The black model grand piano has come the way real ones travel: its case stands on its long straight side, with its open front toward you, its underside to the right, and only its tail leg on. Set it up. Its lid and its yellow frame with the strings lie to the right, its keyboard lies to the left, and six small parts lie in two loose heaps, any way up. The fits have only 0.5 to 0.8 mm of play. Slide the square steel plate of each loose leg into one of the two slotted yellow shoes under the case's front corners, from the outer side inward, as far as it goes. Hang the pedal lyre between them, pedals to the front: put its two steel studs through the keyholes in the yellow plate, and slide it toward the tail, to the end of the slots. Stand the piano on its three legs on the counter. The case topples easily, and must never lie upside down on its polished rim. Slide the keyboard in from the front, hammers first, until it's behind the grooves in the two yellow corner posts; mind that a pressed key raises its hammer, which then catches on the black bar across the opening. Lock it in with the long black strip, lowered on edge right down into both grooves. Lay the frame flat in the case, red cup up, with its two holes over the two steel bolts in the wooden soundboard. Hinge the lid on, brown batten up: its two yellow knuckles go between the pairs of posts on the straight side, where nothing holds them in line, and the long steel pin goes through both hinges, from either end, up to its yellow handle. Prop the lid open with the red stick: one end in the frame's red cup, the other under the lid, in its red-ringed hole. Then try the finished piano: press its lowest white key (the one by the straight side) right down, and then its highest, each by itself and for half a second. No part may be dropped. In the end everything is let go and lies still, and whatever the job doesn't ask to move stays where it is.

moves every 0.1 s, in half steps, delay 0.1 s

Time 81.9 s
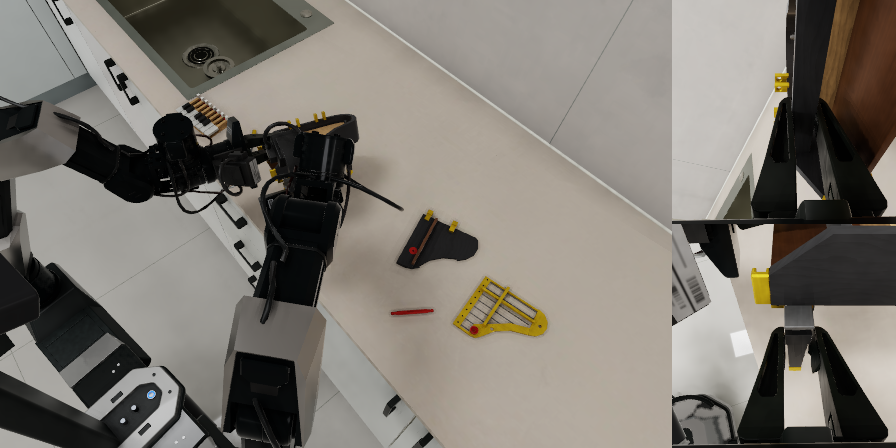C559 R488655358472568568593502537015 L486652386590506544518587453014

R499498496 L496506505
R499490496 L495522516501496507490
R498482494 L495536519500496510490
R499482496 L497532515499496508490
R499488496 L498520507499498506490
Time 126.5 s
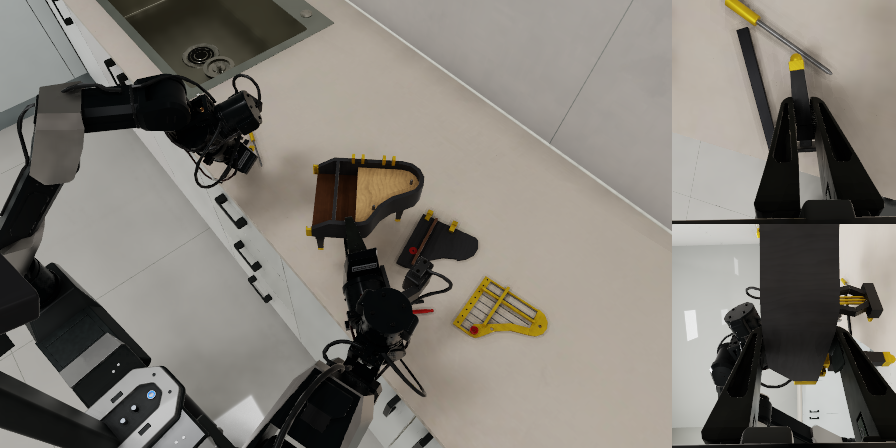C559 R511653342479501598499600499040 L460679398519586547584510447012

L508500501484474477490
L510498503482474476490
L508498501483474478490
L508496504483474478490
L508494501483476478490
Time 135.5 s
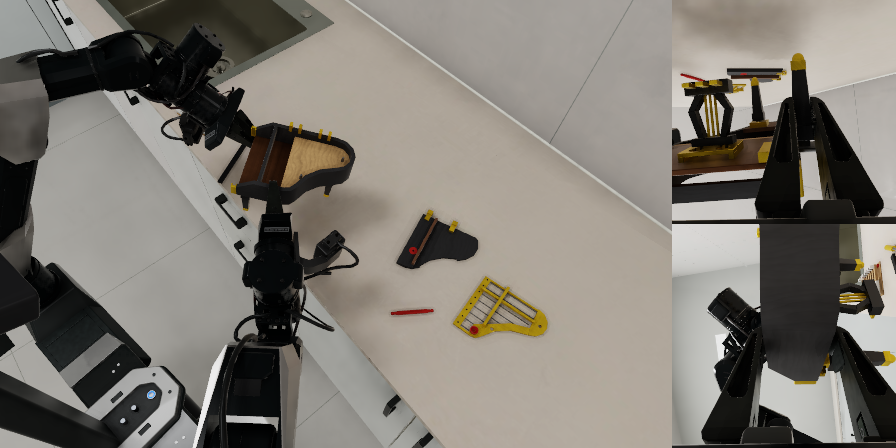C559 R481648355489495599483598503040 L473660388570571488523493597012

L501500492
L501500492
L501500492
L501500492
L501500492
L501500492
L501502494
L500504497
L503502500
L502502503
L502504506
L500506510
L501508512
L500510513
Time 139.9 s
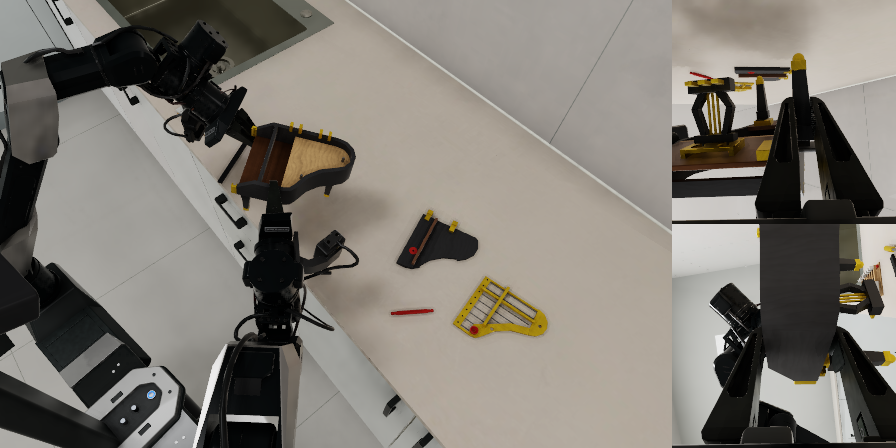C559 R481648356489496599483598502040 L473660388569571484528495596012

L500498487
L500496487
L500496487
L501496489
L501496489
L501498489
L500498490
L500498490
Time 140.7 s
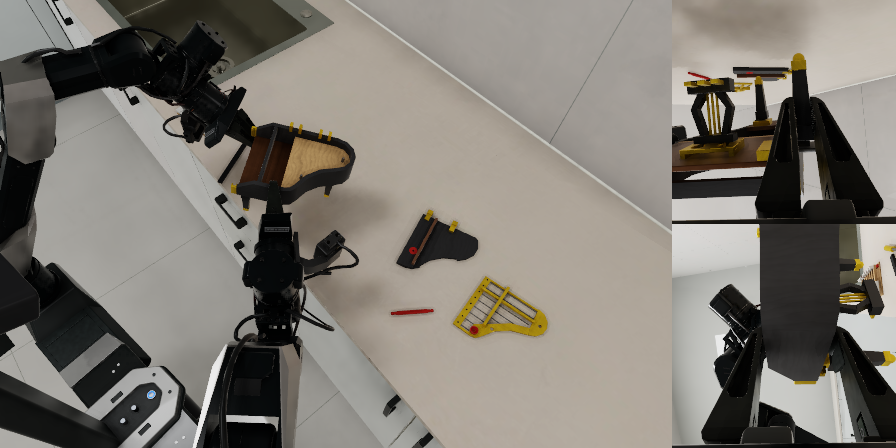C559 R481648355489496599483598503040 L473660388569570484527495596011

L501498492
L501500492
L501500492
L501500492
L501500492
L502500493
L502500493
L501500492
L501500492
L502500493
L502500493
L501500492
L501502494
L502502499
L501502502
L501504504
L502504509
L501504512
L500506513
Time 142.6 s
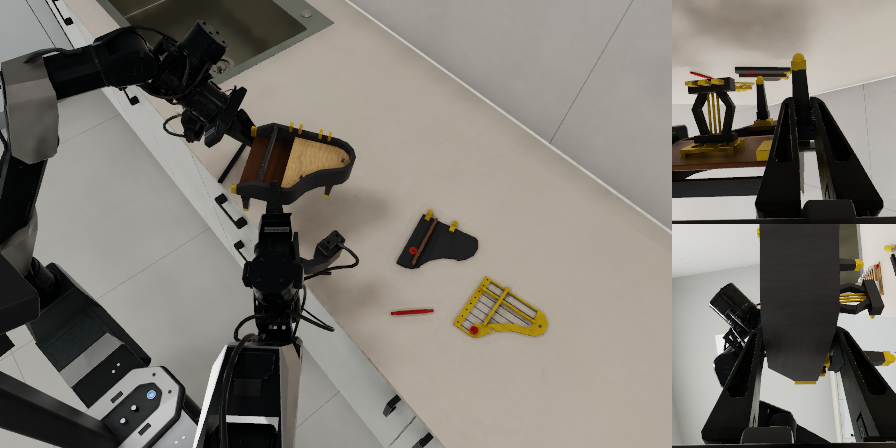C559 R481648355489496599483598502040 L474660388569570483528496596011

L498510514
L499508518498498501490
L499504521497498502490
L497502520
L499504521
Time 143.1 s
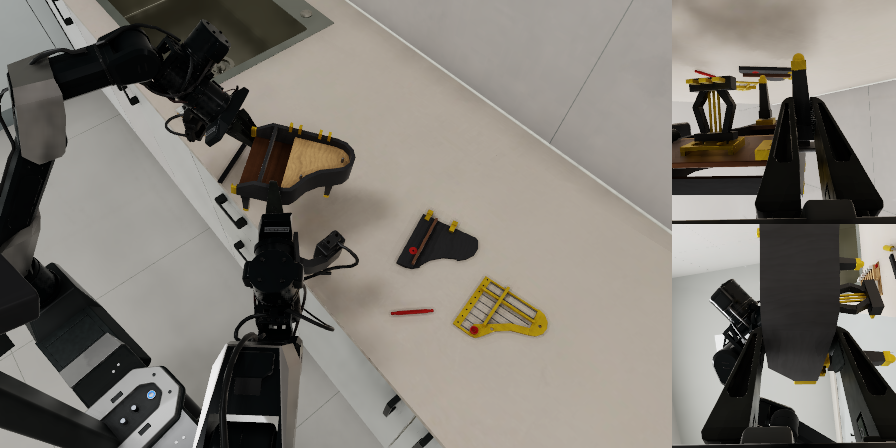C559 R481648356489496599483598502040 L474660388568570480530498595011

L497504520
L497504520
L497504520
L496504521
L496502518
L497502515
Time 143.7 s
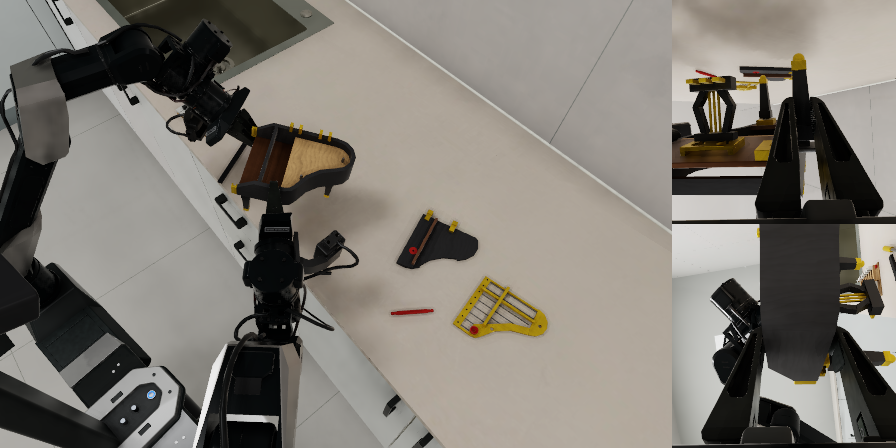C559 R481648356489496599483598502040 L474660389568570480530498595011

L499502511
L498502507
hold
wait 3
L500498497500500497490
L501496494
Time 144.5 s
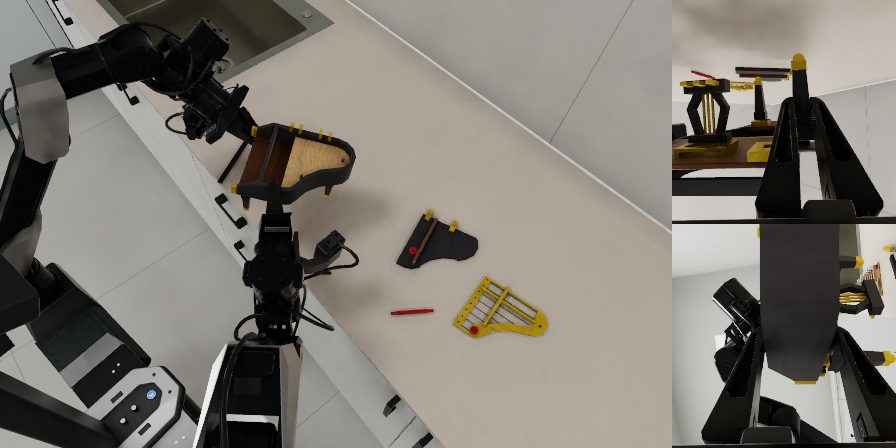C559 R481648356489496599483598502040 L474661390569570481529497596011

L498496491
L497492490500502497490
L497494492
L499496496
L502496496
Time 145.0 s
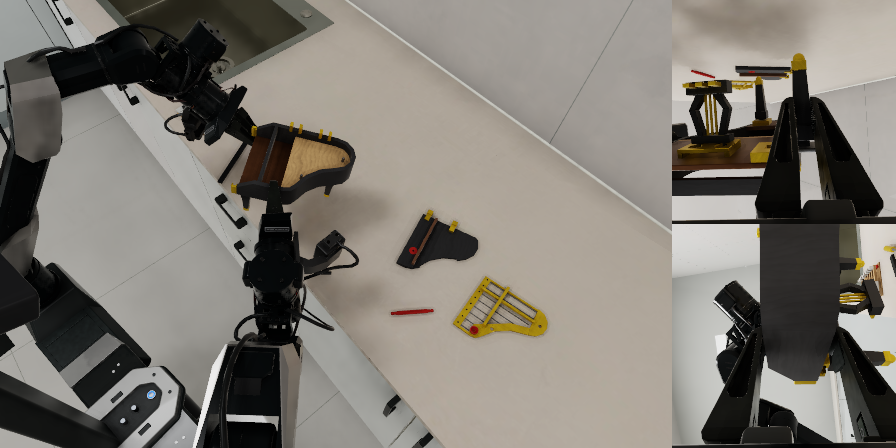C559 R481648356489496599483598502040 L473660389569570481529497596011

L502496496
L502496496
L502496496
hold
hold
hold
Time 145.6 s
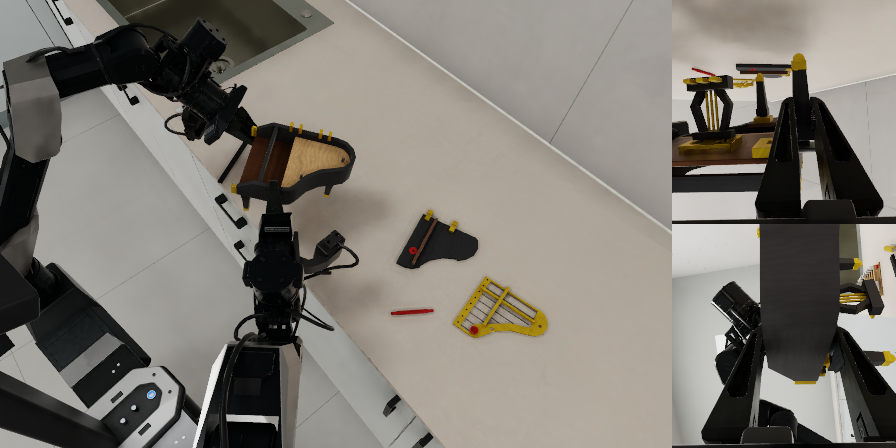C559 R481648356489496599483598502040 L473660389569569481529497595011

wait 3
L500496500
L499494498
L498494494
L498496491
L499498488
L499498488
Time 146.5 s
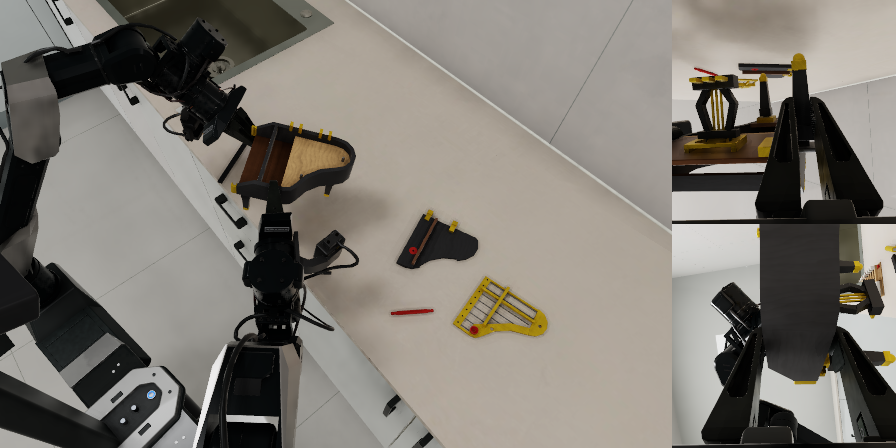C559 R481648356489495599483598503040 L473659388569570481529497596011

L499498488
L499498488
L499498496
hold
hold
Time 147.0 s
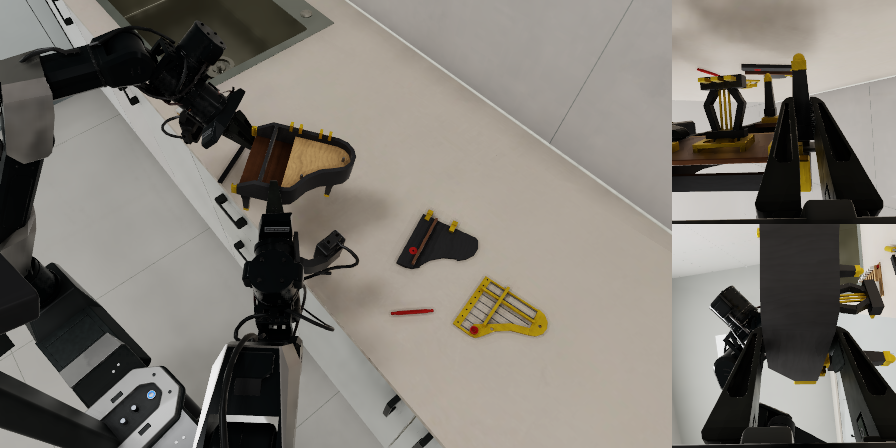C559 R481648356489496599483598503040 L473659386569570481530497595011

hold
hold
L500498497
L500498497
L498498491
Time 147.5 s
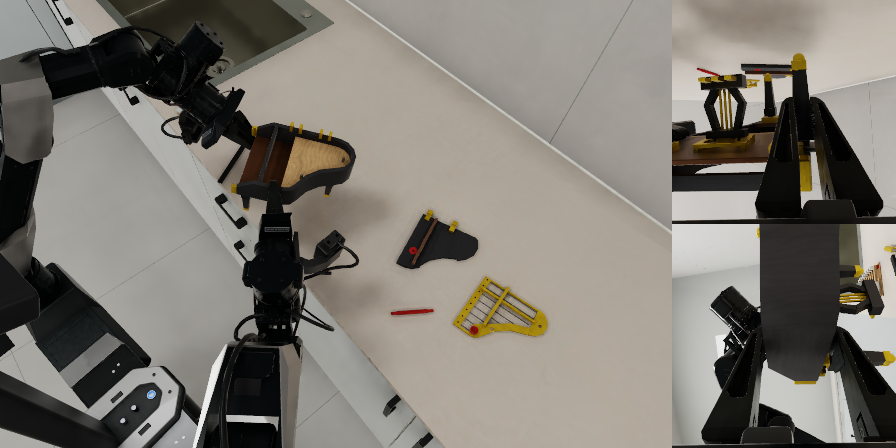C559 R481648356489496599483598503040 L472659386569570481529497596011

L499498488
L498498484
L498498484
L499498488
L499498493
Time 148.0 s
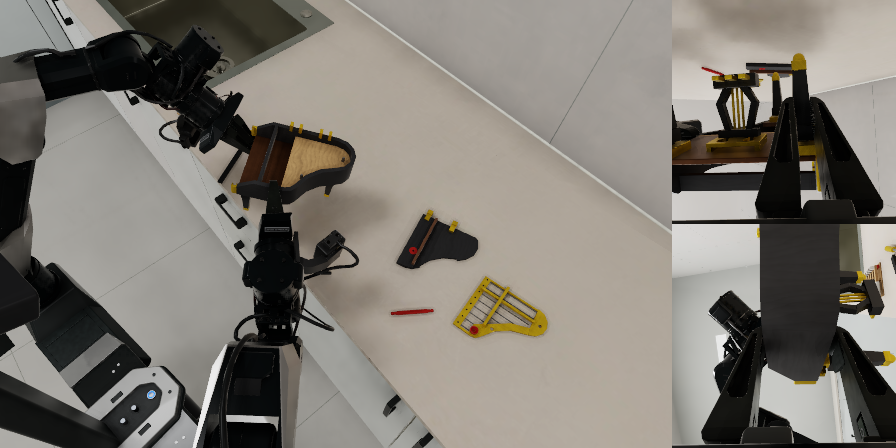C559 R481648355489495599483598503040 L472659384569570481529497596011

L501500494
L501498494
L501498494
L501498494
L501500494
L501500494
L501500494
L501498494
L501498494
L501500494
L501500494
hold
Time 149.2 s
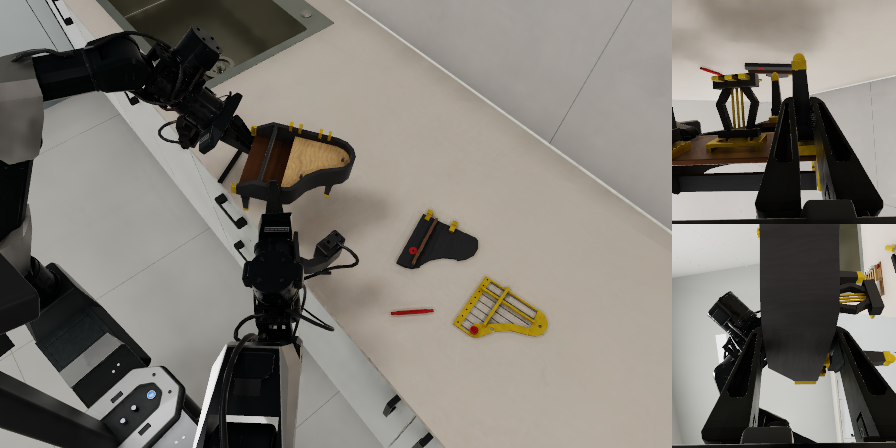C559 R481648355489495599483598503040 L472659384569570482528497596011

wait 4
L500500497500500500515
L500500497500500500515
L500500500500500500511
L499500508
L499500508
L499500508
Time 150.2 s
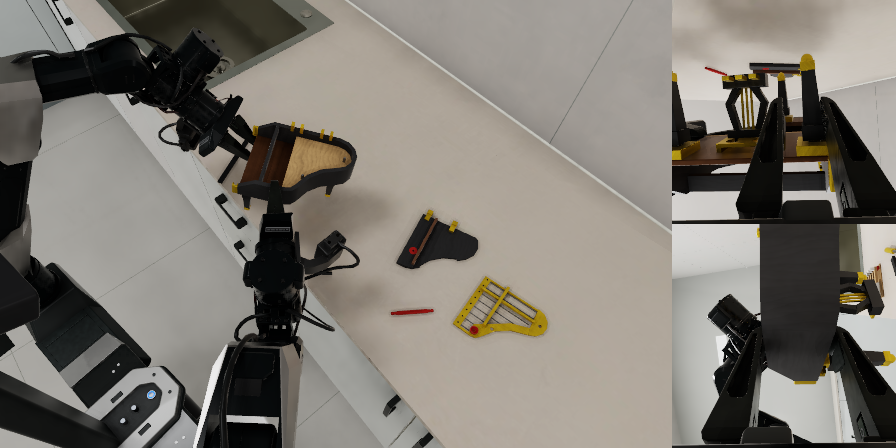C559 R482648355490495599483598503040 L472659382569570481530497595025

L499500508
L487488513
L472476516
L466466518
L466464518
R502492499 L478482517
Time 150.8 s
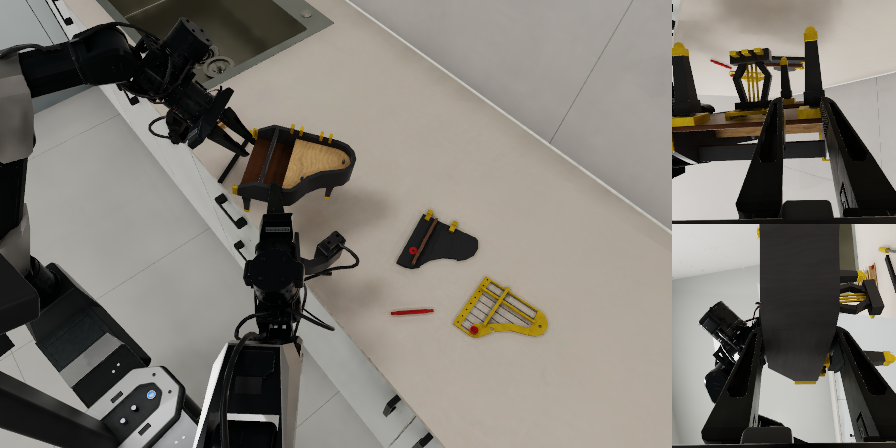C559 R481649356490497599483598501040 L467653382570569479531497595025

R500490500 L489498519
R499492498 L495506514
R499492498 L497510512
R500494500 L497512512
R500496500 L497512512
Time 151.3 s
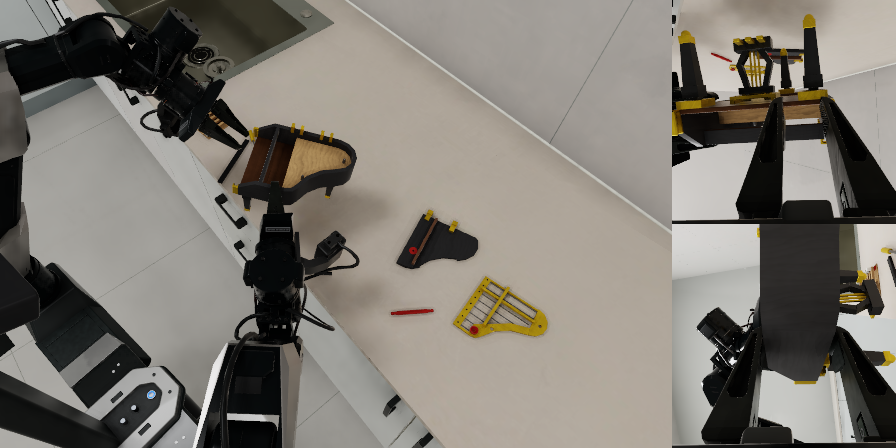C559 R482649356490496599483598502040 L466651383570568480530497595025

L497508510
L499506506
L500502503
hold
hold
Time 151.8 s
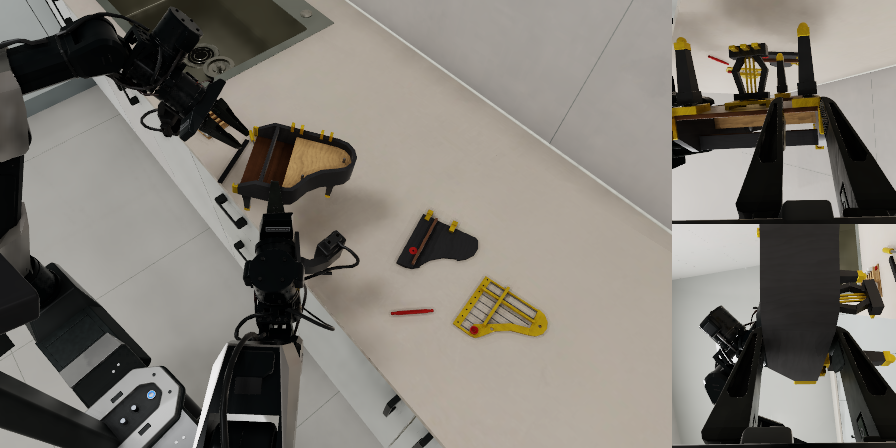C559 R482648356490496599483598502040 L466652384570569481530496595025

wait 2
R505504506500496497490 L499502506506502498527
R513508513499490496490 L497506510510504497527
R531520527498482491490 L493508518520510497516
R545532536496478488490 L491506525529514495500
R561542536495476486490 L490506530534516494500
